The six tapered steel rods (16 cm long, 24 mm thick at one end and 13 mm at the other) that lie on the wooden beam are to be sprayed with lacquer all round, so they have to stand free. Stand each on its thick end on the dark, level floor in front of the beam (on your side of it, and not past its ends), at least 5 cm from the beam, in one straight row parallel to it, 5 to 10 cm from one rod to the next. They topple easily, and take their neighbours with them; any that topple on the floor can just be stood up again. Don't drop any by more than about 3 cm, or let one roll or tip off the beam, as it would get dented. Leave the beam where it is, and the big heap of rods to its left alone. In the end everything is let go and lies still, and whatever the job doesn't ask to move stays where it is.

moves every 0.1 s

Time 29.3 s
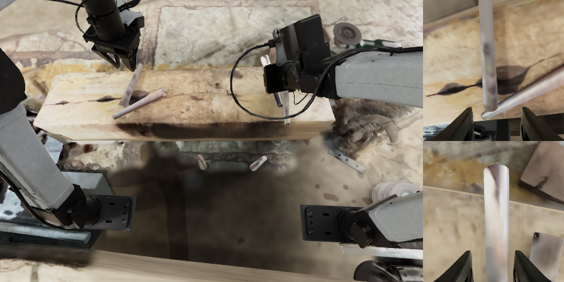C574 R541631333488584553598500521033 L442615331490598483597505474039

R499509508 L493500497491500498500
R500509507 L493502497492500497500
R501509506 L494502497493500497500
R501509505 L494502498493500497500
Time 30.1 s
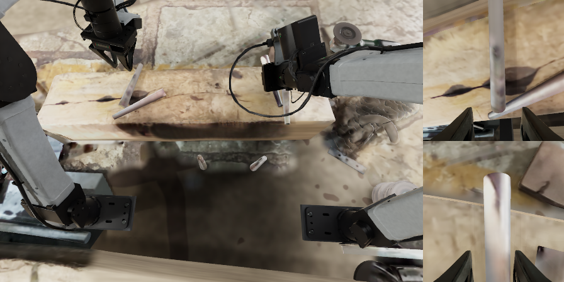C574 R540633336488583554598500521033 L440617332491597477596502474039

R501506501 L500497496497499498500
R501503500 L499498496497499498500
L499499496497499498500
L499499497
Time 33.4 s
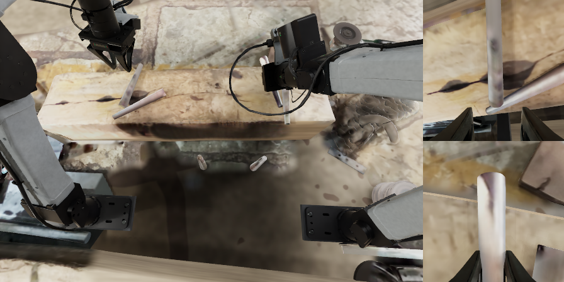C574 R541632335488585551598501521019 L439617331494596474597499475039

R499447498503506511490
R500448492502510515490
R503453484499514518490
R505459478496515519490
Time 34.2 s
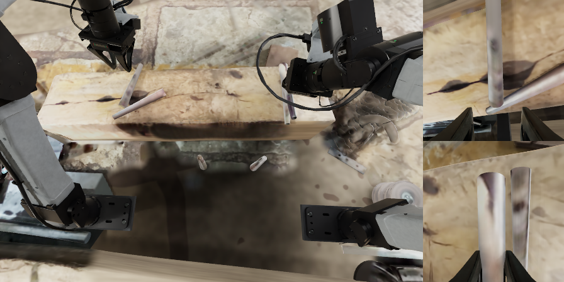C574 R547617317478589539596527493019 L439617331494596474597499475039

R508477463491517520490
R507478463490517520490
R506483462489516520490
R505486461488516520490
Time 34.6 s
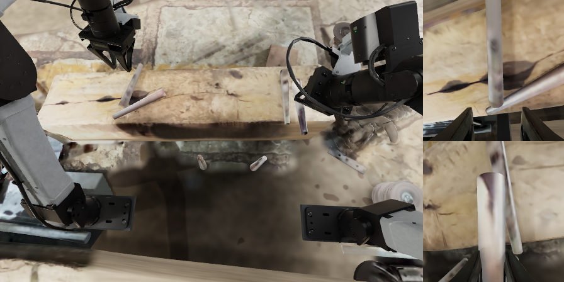C574 R551614305470590532587540472019 L439617331494596474597499475039

R503491461488515519490
R501493462487514519490
R498496465487514519490
R497498468486514519490
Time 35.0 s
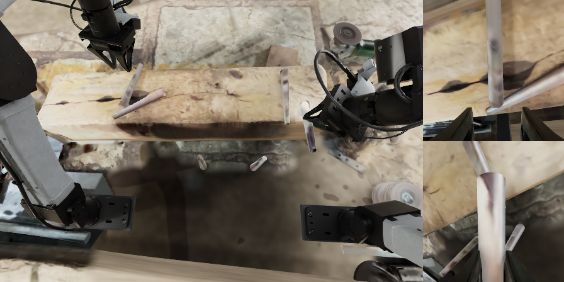C574 R554614292461589523575545451019 L439617331494596474597499475039

R495501471486514519490
R494503474486513519490
R492506478486513519490
R491507481486513519490
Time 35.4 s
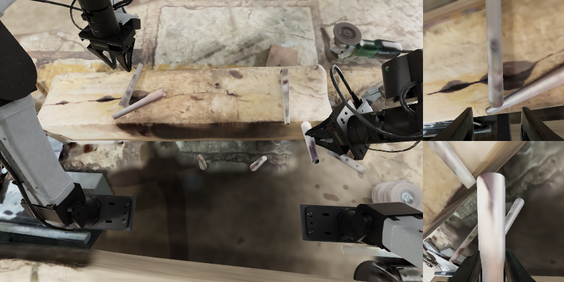C574 R555618284451586514559544433019 L439617331494596474597499475039

R490509486487514519490
R490511489486514519490
R490515492486514519490
R490516497487514520490
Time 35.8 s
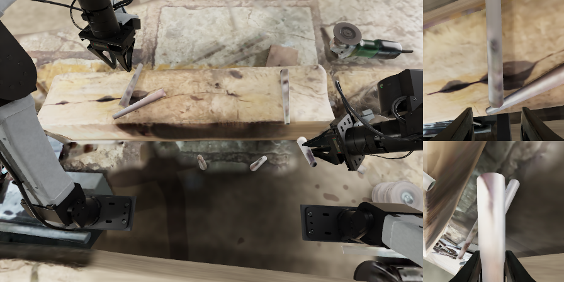C574 R555625278442581507542537417019 L439617331494596474597499475039

R490518500487514519490
R489519502487513519490
R489520502488513519490
R489520502488513519490
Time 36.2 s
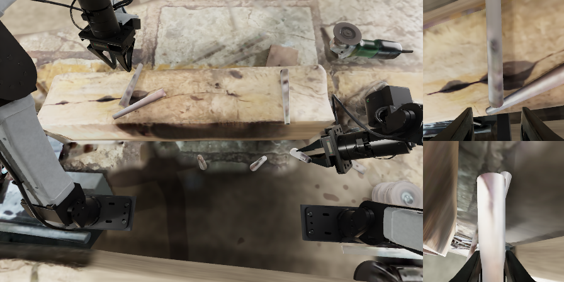C574 R554634276432573501525524406019 L439617331494596474597499475039

R489519501487513519490
R488518501486513519490
R488516500486512519490
R487515498486511518490
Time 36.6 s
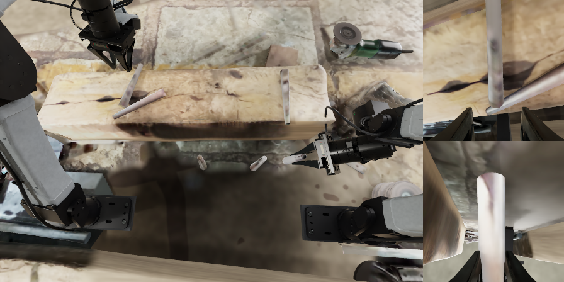C574 R553644275423564496512508401019 L439617331494596474597499475039

R488514499489509516490
R489515501492508513490
R492513505496506510490 L500508500496500501500
R493511506499505508490 L500516499492500502500
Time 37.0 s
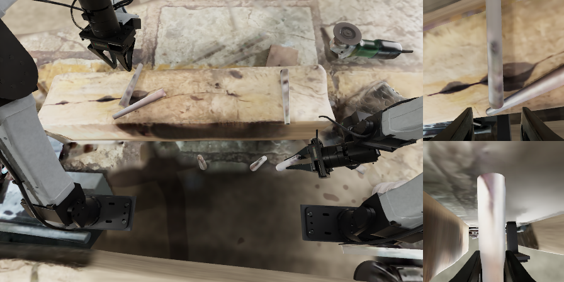C574 R552652273419558494507499400019 L440618332494596473597499475039

R494506505500504507490 L499527496489500503500
R493501503500504507490 L497530490487500504500
R493498501499504507490 L497526487488500503500
R493494500498504507490 L497516489492500502500
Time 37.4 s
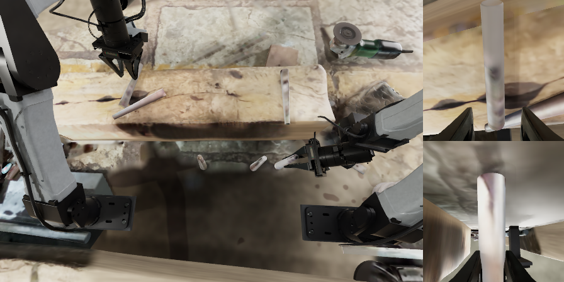C574 R552656275419558496506501400019 L439628331492593464597499475039

R493493499498503507490 L497511489494500502500
R494493498498503506490 L497510488495500502500
R494493497497503506490 L497513487495500502500
R494493496497503506490 L497514488495500502500
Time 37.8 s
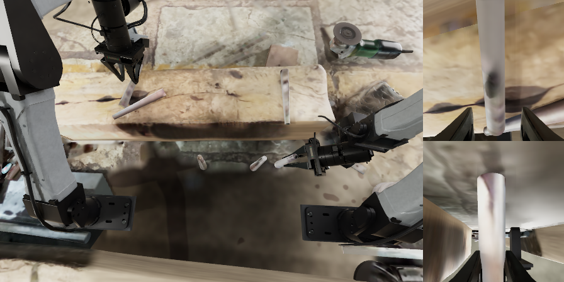C574 R552657276419559497506502400019 L439630329491592461597499475039

R494493495497502505490 L497512490496500502500
R495494495497502504490 L497512490497500502500
R496495495497502504490 L497512489497500502500
R496496494496501503490 L497511490496500502500
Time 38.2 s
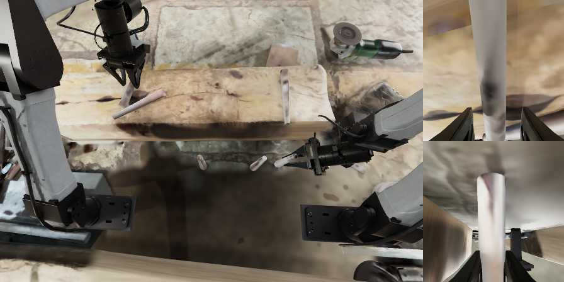C574 R552657276419559497506503400019 L439633328491591459597498475039

R496496493496501503490 L497507493497500502500
R496495493496501503490 L497505494
R495495493496501503490 L498504493
R495495493496501504490 L498504493
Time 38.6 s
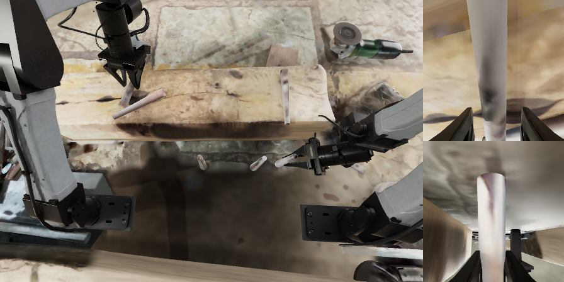C574 R552657276420560497506503400019 L439634328491591459597498475039

R495494493496501504490 L497503493
R495494493496502504490 L497503492497500502500
R495494494496501504490 L497503493
R496495494496501504490 L498502495
R496495496497501503490 L499501498
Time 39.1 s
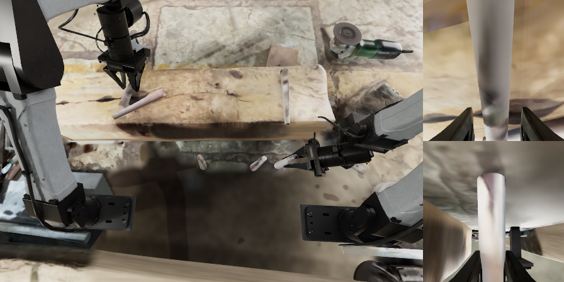C574 R552656275419558496505501400019 L438635326490590458597499475039

R497497498
R499498499
hold
hold
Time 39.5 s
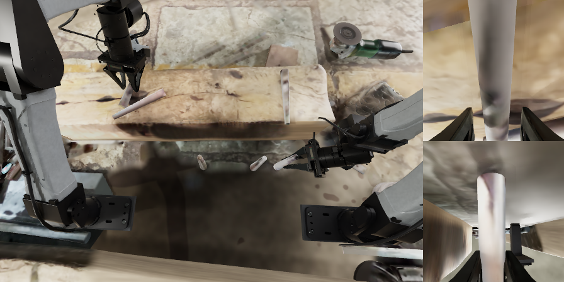C574 R551656274418557496505499400019 L438635326489590458597500475039

hold
hold
L500499499500500499462
L500499499500500499462
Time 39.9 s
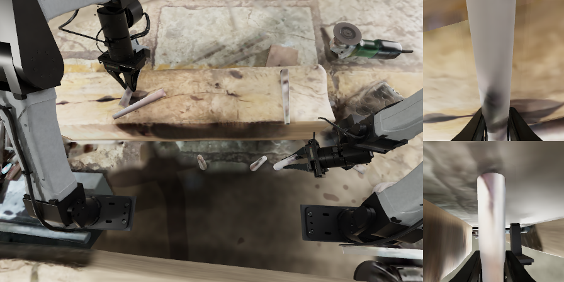C574 R551656274418557496505499400019 L438635326489590457597499475019

L500499500500500500482
L501499500500500499482
L501499500500500499482
R500502501
R500503501
R501504501501500499490
R502506501501499498490
R502506501501499498527 L500497499
R502505501502499498527 L500495498499500500490
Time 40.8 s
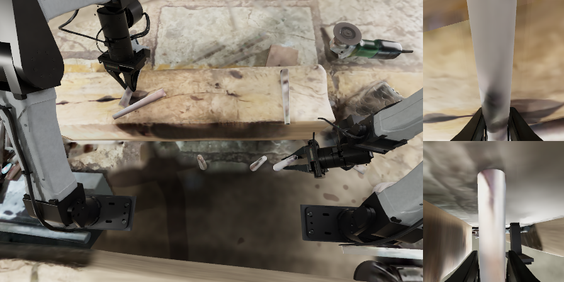C574 R551656274417556496504499400034 L438635326489590457597500475019

R503505502502499497522 L499493496
R504507501501499496500 L499490495498500501490
R508505501501499496500 L499482495500500500490
R511503501501498495500 L499474495
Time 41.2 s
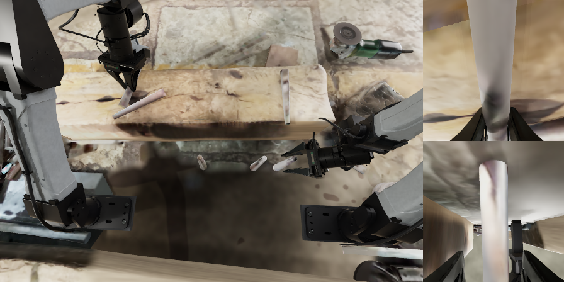C574 R551655274416555497503499400045 L438635326489590457597500475019

R518498501501498495500 L504462493505500499490
R523494501502497495500 L509450492509500499490
R529487501504495493500 L520443489516501498490
R531482499505492491500 L532444490522502496490
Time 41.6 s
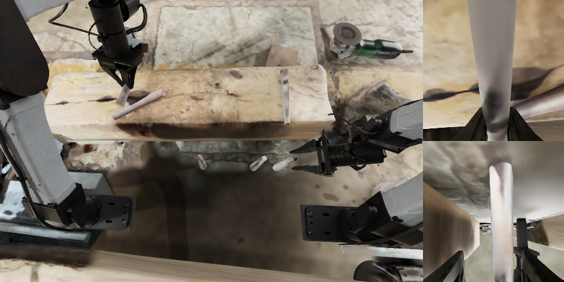C574 R557652276417555501500501400045 L440626324489593465596501474019

R524481497507487487500 L542457490525502495490
R518482496509484483500 L546469496527501494490
R511490494506486486500 L533481505522498494490
R508492495507487484500 L534485510523498493490
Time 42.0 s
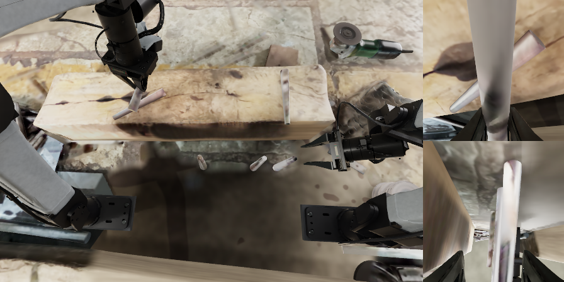C574 R562645278422563501507511401045 L452619318490598481595503468019

R507494495508487483500 L538486512525498492490
R506495497508489483500 L534485511523498493490
R508494501509490483500 L541481510525499492490
R508496501509490482500 L543480511527498492490
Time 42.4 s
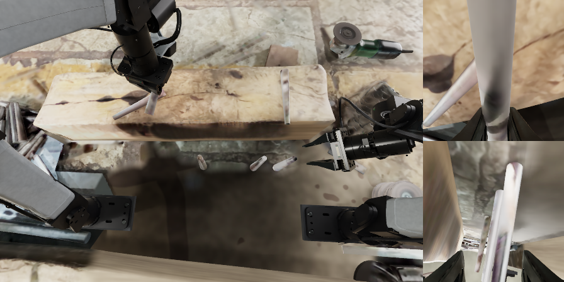C574 R562641278430572501519520404045 L463620315495600496595504468019

R507496501508491483500 L540480510527497492490
R507496503509492482500 L543478507527497491490
R508497505509492482500 L545476507528496490490
R508497506509492482500 L545475506528496490490
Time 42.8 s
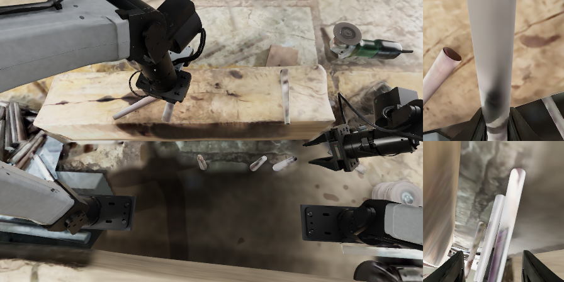C574 R562637279439579503530526408045 L474620310497599512594507467019

R509496508510492482500 L546474502528496489490
R509497509511493482500 L546473501529495487490
R509496511512493482500 L545472499529494486490
R509499510509495485500 L535471507524494487490
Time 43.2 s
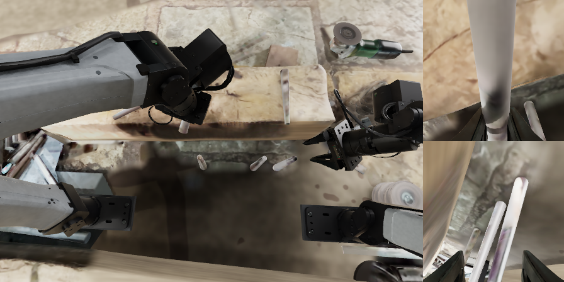C574 R561635280448585506541531414045 L485620302501596528593509465019

R509499512510495485500 L535472506525494486490
R509498513511494484500 L537473503526494485490
R508495516513493483500 L538474497528494485490
R508494519515492482490 L545475492529496483490
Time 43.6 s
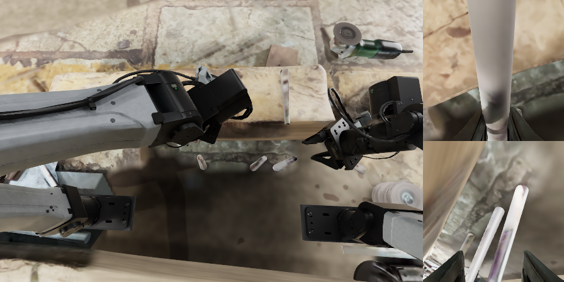C574 R561633280454588508549533419045 L491621296503592539593511466019

R508493521516492481490 L547476494531495480490
R508493523516493482495 L542476500529494480490
R508491527518493482500 L542481501529494479490
R507489531520493482500 L543486501530494479490
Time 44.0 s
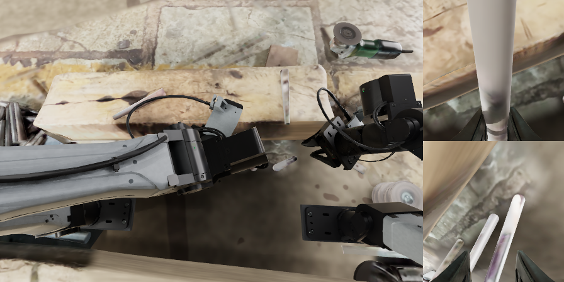C574 R560632281463592510561533428035 L500623287512583555593511464019

R506488532520493483500 L539490502528494481490
R505485535522493483500 L536496499527494481490
R504483536523493483500 L536497499528494479490
R503482537523493484500 L534495501527494478490
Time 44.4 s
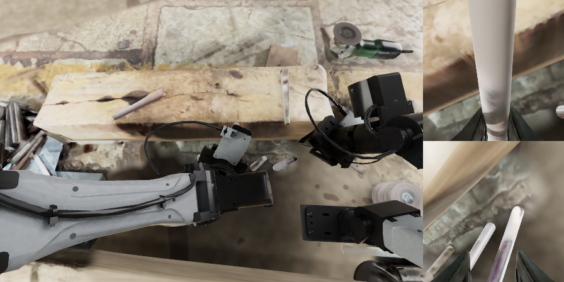C574 R559631282473595517573531439035 L507632281517569570593513465019

R502480539524493484500 L530499499526495478490
R501478541525492483500 L527500499526495476490
R500477540525493485500 L524496501524494476490
R498474542527492485500 L519499499522494476490
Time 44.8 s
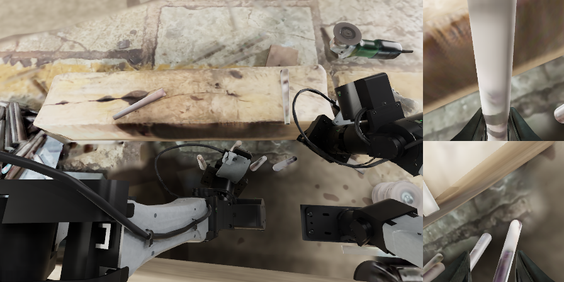C574 R558630285482595524582528450035 L510644277523556579592514464019

R497473543528491484500 L515500500522494475490
R497475540525494486500 L514492502519494477490
R497473541527494486500 L511494503516494478490
R495471541528493485500 L512492505514494478490
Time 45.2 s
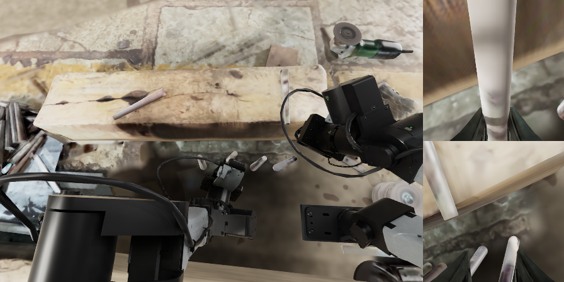C574 R556629288490594533590523463035 L509652275527546585593511465019

R495472539526494488500 L513488506513494479490
R495471539527494487500 L511490505511494483490
R495470539528493486500 L512489505509494485490
R494472535525494489500 L513485505509495485490
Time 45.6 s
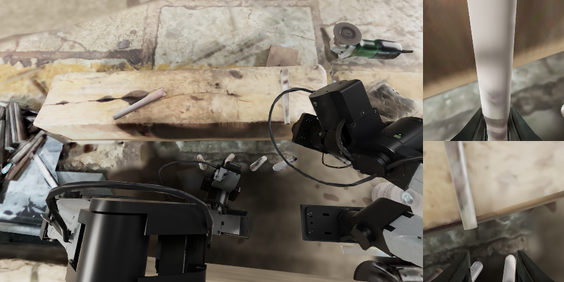C574 R554626292495589545596516477035 L509657276528542586594508466019

R494472534525494488500 L513485505508495486490
R495473532525495488500 L514484505508495486490
R494474530524495489500 L513484504508495487490
R495476528523496490500 L512486503506496489490
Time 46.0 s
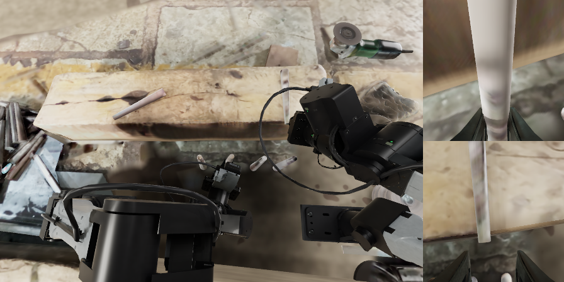C574 R552623296498584554599510487035 L509658276528540587594506467019

R496477527522497491500 L510489502504497491490
R495478526521497491500 L509490501503498492490
R495480526520498493500 L508493501502499493490
R495482525519499494500 L507496500502499495490
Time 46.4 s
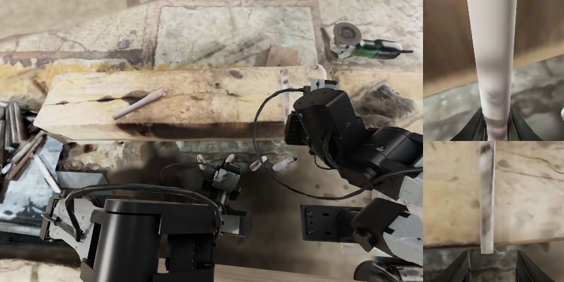C574 R551623298501579561600502495035 L509658276528539588594506467019

R495483523518500496500 L507497500501499495490
R496481521516501498500 L507497500501499495490
R496480520515502499500 L507497500501499495490
R497480519514503500500 L507497500501499495490
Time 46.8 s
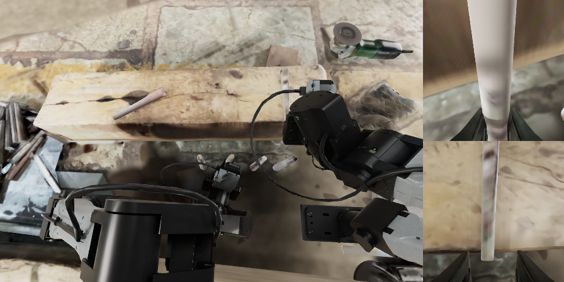C574 R551623299502577564600499498035 L509658276528539588594506467019

R497481518513503500500 L507497500501499495490
R498481517513503501500 L507497500501499495490
R498483515511503501500 L506497500501500496490
R498486513509503501500 L505497499500500496490
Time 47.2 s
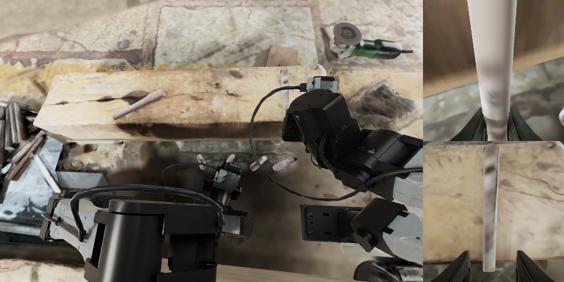C574 R550621302503573568600499497035 L510658276528538588595505468019

R499489509507502501500 L504497499
R499492506504501501500 L503497499
R499496503 L503497500
R499498501 L503497500
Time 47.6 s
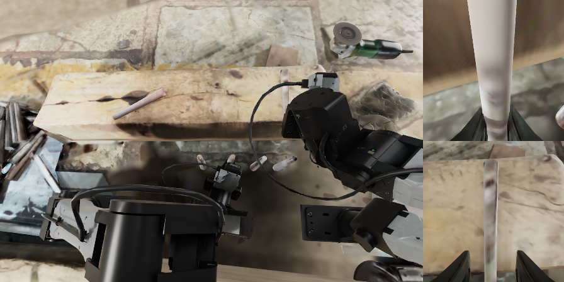C574 R550618304504569572600499495035 L511658276529538588595503468019

L502497500
L501497500
L501497500
L501497500
L501497500
L500497501
L500497501
L500497501
L500497501
L500498501
L500498501
L500498501
L500498501
L500498501
L500498501
L500499501
L500500501
L499503500500500501490
L498506499499501502490
L498505499499501502528
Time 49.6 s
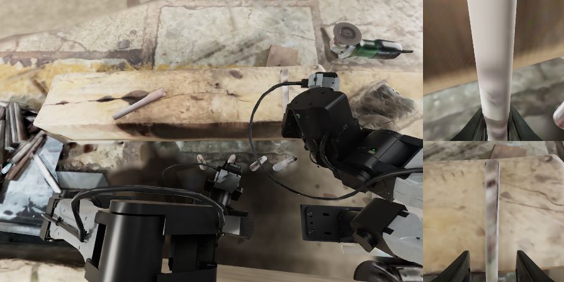C574 R550618304503569572600500496035 L511658276529538588595502467022

L498505499499501502528
L498506499499501502522
L498507499498501503500
L497508498498501504500
